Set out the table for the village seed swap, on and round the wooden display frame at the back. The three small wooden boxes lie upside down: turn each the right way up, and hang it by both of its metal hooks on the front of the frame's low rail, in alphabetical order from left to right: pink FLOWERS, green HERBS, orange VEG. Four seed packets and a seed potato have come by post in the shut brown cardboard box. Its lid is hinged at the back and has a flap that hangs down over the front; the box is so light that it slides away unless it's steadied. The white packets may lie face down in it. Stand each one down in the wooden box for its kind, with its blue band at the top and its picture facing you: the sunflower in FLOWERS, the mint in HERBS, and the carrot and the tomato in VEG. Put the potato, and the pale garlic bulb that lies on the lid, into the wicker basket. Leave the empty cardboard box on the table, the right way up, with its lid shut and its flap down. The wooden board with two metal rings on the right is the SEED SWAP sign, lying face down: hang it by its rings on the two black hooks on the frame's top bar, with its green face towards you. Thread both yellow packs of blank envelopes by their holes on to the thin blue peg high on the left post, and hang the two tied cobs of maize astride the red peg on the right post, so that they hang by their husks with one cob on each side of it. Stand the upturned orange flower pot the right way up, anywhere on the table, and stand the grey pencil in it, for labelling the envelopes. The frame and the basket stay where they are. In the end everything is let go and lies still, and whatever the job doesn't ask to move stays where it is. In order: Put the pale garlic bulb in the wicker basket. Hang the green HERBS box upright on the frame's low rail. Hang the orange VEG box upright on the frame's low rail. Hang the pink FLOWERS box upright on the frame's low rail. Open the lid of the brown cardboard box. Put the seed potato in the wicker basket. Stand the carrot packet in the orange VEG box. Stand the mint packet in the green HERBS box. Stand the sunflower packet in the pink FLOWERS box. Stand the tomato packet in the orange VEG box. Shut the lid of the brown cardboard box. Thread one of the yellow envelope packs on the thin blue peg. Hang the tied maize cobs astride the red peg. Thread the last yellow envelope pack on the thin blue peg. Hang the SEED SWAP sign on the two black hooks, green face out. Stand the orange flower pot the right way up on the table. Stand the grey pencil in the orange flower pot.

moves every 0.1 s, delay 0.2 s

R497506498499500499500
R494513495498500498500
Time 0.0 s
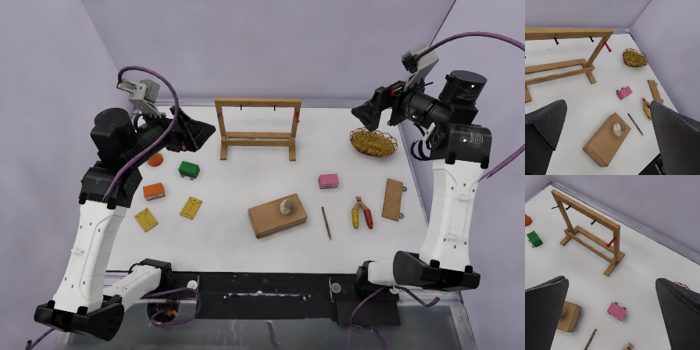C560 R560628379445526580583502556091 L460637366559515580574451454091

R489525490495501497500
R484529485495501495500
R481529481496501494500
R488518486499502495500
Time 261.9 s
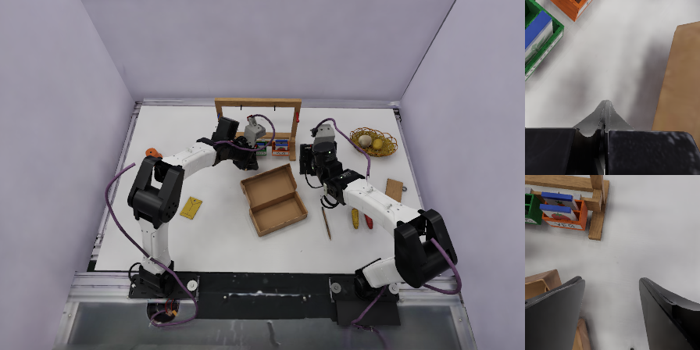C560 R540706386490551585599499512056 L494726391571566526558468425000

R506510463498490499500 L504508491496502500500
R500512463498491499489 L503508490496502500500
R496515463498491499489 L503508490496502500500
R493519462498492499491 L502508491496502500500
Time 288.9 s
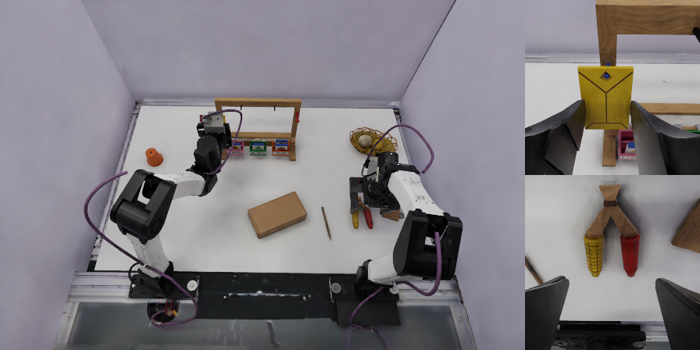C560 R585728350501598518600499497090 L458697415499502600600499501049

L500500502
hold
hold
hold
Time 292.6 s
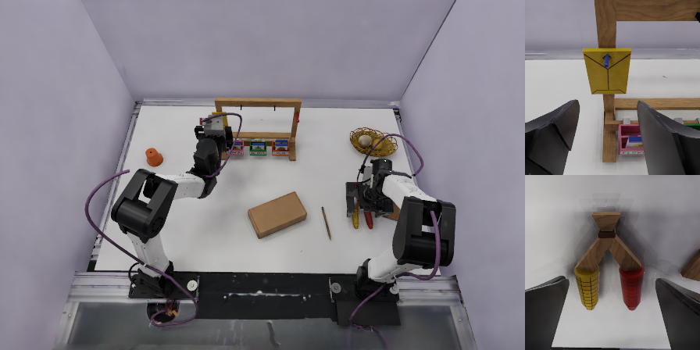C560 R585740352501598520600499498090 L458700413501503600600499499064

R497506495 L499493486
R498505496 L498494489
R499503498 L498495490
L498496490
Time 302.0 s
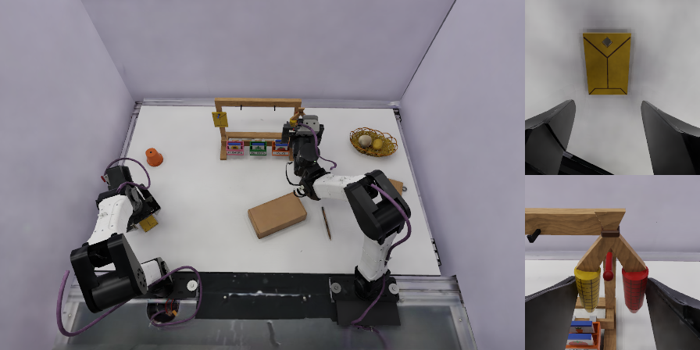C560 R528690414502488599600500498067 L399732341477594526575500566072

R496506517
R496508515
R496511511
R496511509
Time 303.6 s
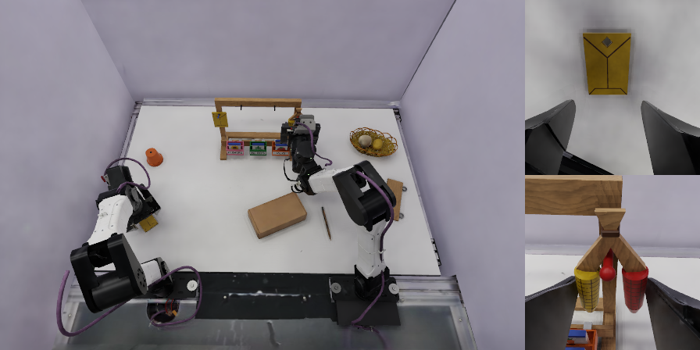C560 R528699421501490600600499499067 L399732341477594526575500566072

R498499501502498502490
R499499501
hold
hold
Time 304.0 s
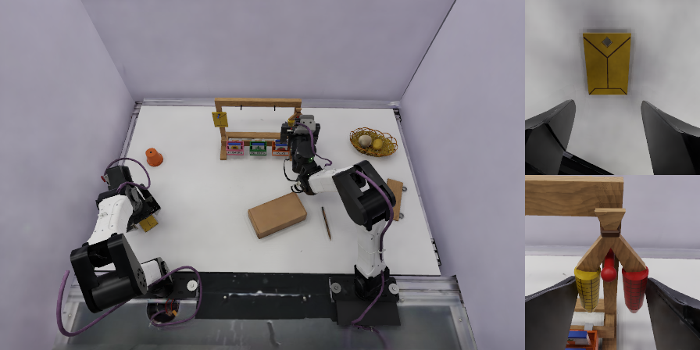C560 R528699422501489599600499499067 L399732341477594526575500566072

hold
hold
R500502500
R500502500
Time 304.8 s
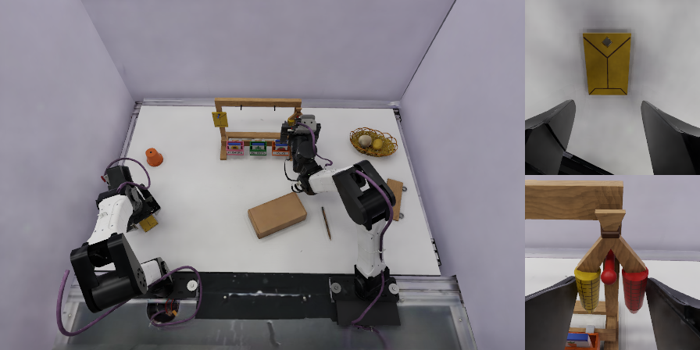C560 R527699422500488599600500500077 L399732341477594525575500566072

R500502491 L489520512
R500502484 L491521510
R500502477 L494517506
R501498475 L498513502
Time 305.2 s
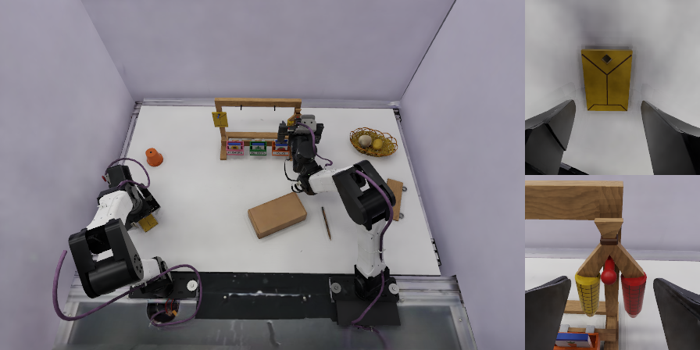C560 R528699422500488599600500500086 L396737344477594524574501567072

R499488476 L500509498
R498481480504501502500 L501508497
R500481482504501502500 L502509494
R500485484503501502500 L502509493
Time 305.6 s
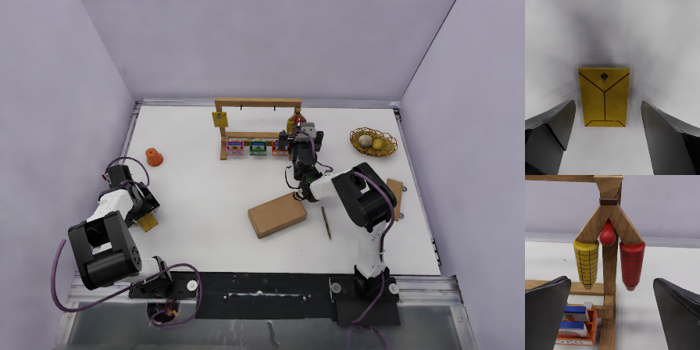C560 R528704416499492600600498501086 L395739347476593527574500567072

R500488486 L503509492
R500487486 L503508493
R499487486 L503508492
R499488486 L503508492
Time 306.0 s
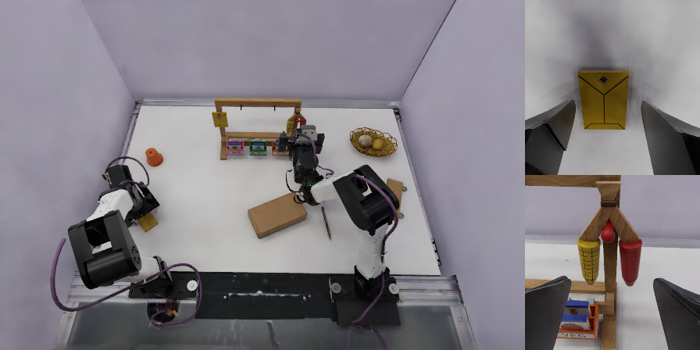C560 R528702413499491600600499501086 L394739347476593527574500567072

R499487489 L503507493
R500488491 L502504496
R500489492 L502501500
R500489492
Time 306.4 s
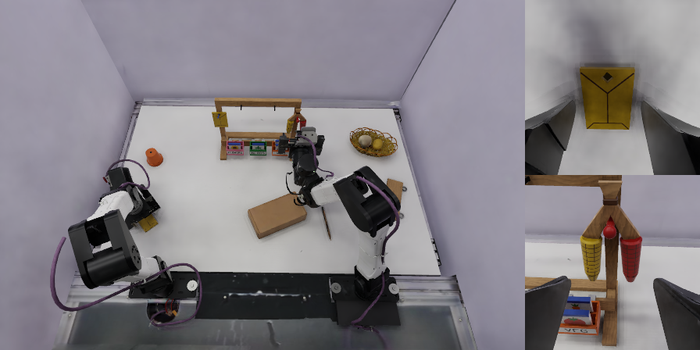C560 R528702412499490600600500501086 L395741345476594525574501567072

R500489492
R500489494
R500493497
hold
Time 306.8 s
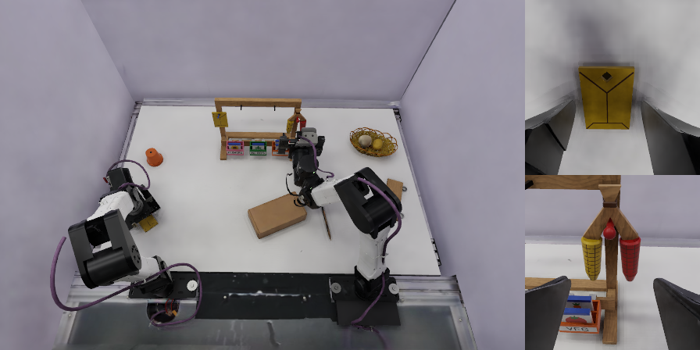C560 R528700410499489599600500501086 L395741345477594525575500566072

R500504500
R500504500
R499504500
R499504500
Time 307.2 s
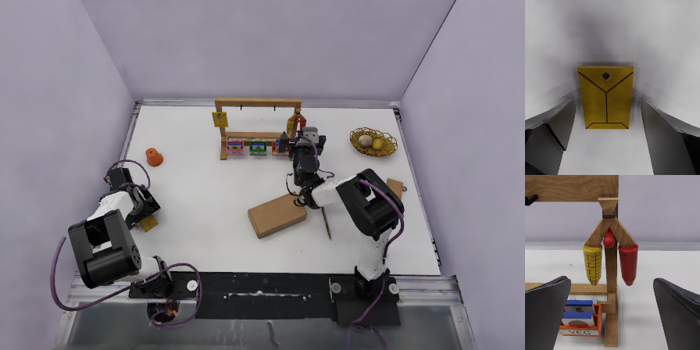C560 R528698410500488599600501500086 L395741345477594526575500566072

R499504500
R500504500
R500503500
R500503500
R500502501
R500502501
R499502501
R499502500
R499502500
R500502501
R499502500
R499502500
R500502501
R506504498497501500500 L499500500500500500464
R512506494494501500500 L500500500500500500464
R524510488489502501500 L500494499500500500474
R535508482486503503500 L501488499500500500488
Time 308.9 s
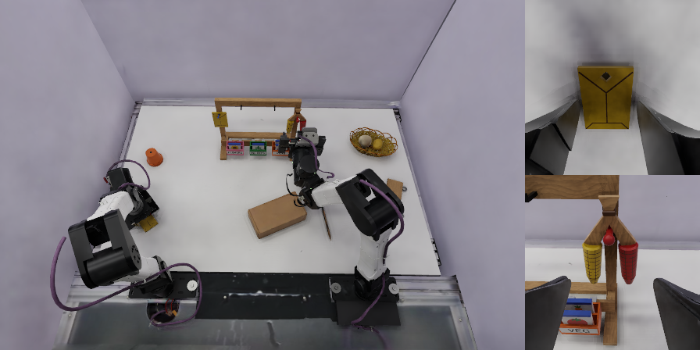C560 R528699409500489599600500500086 L395741345477594526575500566056

R538501483487504505500 L501485499500500500488
R541503484486505506500 L507475505504501501488
R540511482483504506500 L513469512508503503490
R537518481482503505500 L516468514509504503490
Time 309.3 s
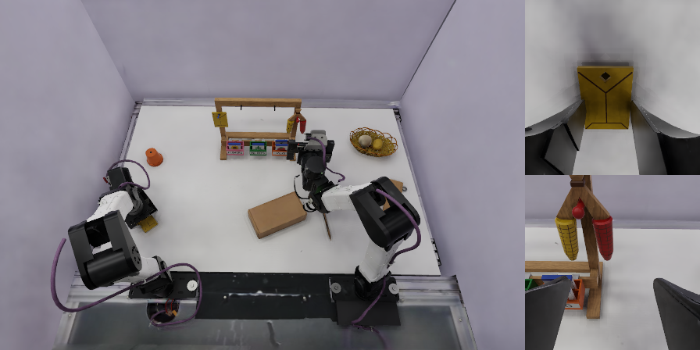C560 R537702404503501600600499497086 L395740345478594525575500566050

R538519479481503505500 L522470521512505505490
R538519479480503505500 L524473524514505506490
R536519479481503505500 L524477525514505506490
R537520477480504505500 L523476528516505507490
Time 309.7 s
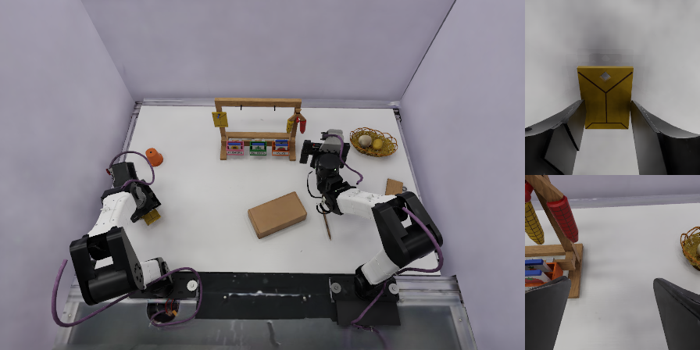C560 R548705399507517598600502492086 L401732349477591535579496561050

R538522475479503505500 L521477531518504507490
R535522475480503505500 L520478530518503507490
R537520474480503505500 L521476532520503507490
R536520474480503505500 L521476532520503508490
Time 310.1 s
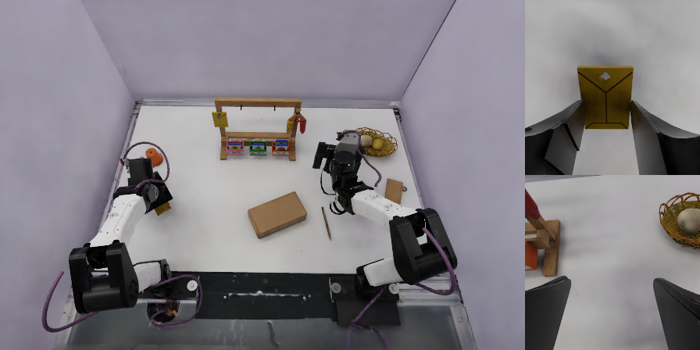C560 R560708393511534594599503488086 L411726357478585548585493552049

R533517475481503505500 L520477531519503508490
R534514476482503505500 L521476532520503508490
R534510477483503506500 L521474533521503507490
R532504482485503505500 L519476532521503507490
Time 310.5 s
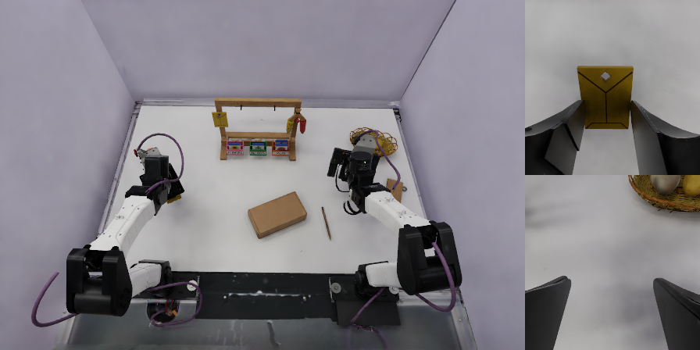C560 R572716386514552584598503482086 L420721365478575563590490543049

R533500483486502505500 L521476533521503507490
R533500483485501504500 L521476533521504507490
R532501483486501504500 L521477532520504507490
R533503481485501504495 L521474533521505507490
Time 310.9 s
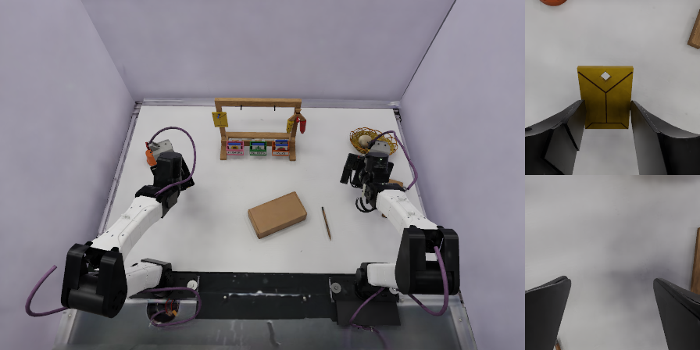C560 R583721379515567573597504476086 L428715373480562576593488534049

R533507480483501504495 L522473534521505508490
R532509481483501504500 L522473532521505508490
R534509480483501504500 L524471533521505507490
R535509479483501504500 L525467534523505507490
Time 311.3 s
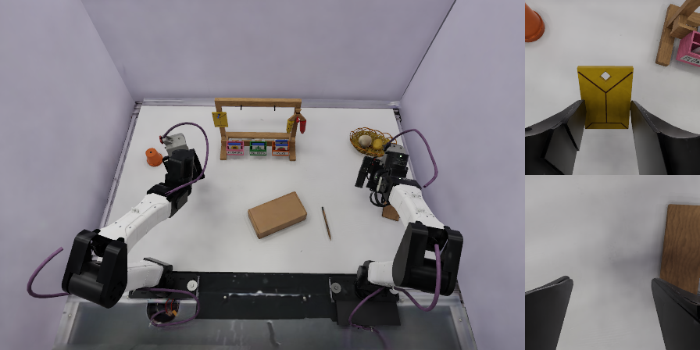C560 R594723373516578561596503471082 L436711382484549586596489525050

R533507480484500504500 L523467532522505506490
R531506482485500504500 L526462534524506506490
R527505483486500503500 L527457536525506506490
R523503485488500503500 L527456534525506505490
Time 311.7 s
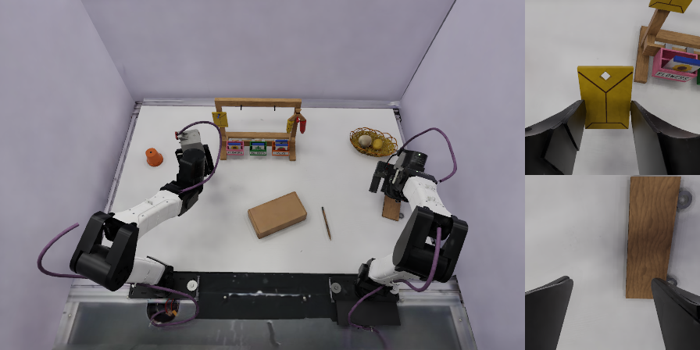C560 R605727366515587546595500467082 L444708389489536592599493515050

R517501489491500502500 L527455535525506504490
R511498492494500502500 L524455532524505503490
R508496495497500502500 L523458530522505502490
R507495498 L519462524519505501490
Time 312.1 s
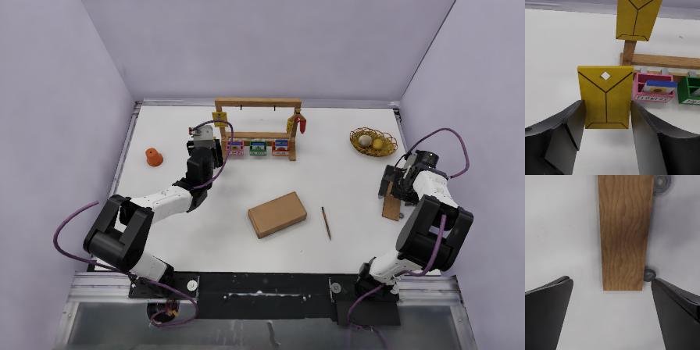C560 R611730362514593535594499467082 L452704398494522597600498506050

R507495500 L515469521516504500490
R505495502 L511475519513503500490
R504495502 L509479518511503499490
R504494503 L507482516509502499490
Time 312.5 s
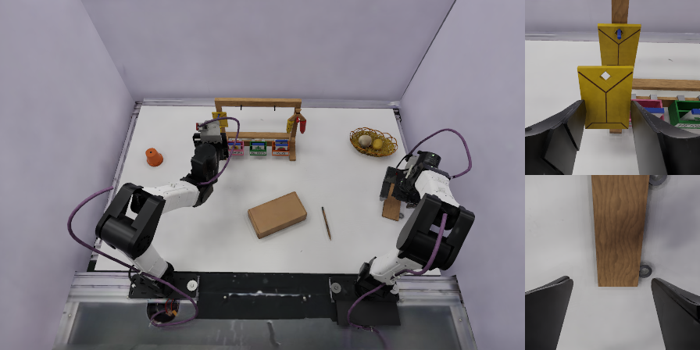C560 R612730360513594533595498467082 L456699405497510599600500503050

R504494503 L506482514508502499490
R504495502 L506482513508502498490
R502498501 L505483511507502498490
L503485511507501498490
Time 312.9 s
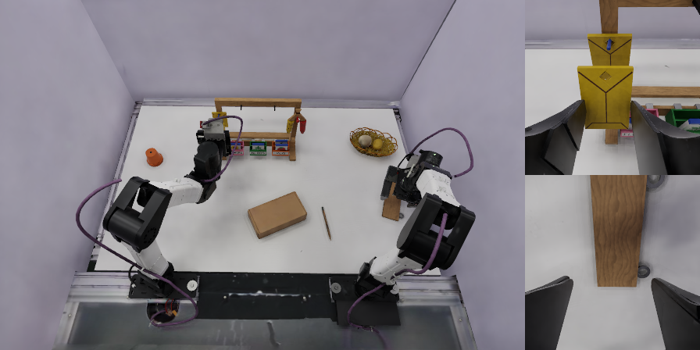C560 R613729361513593533594499467082 L458699408498507600600501502050

L501486512506501499490
L500485511506501498490
L500485508506501499490
L500483506506501498490
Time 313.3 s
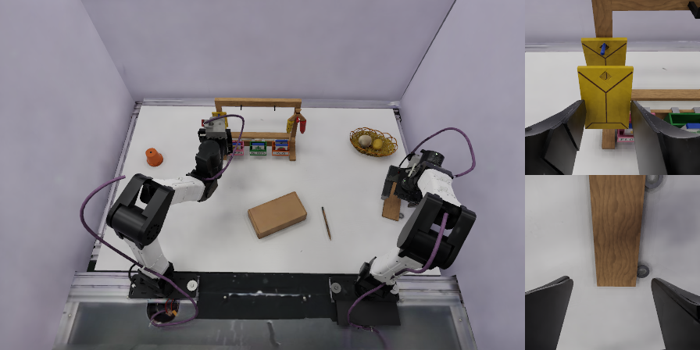C560 R613729361512594533594500467082 L459700410499507600600501501050

L501484505506501498490
L500484505506500498490
L500484505506500498490
L500485505506500499490
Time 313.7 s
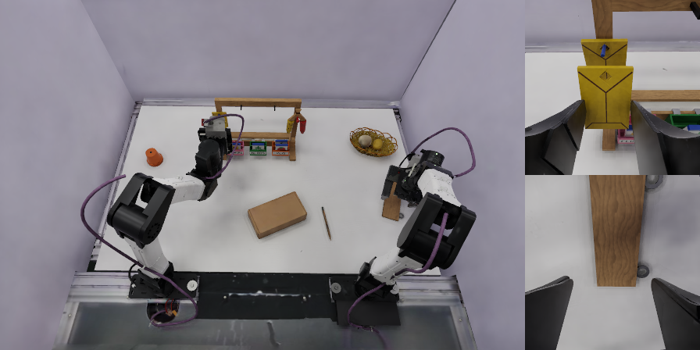C560 R613729361512594533594500467082 L459700411500507600600501500050

L500489504504500499490
L500495502
hold
L500502500
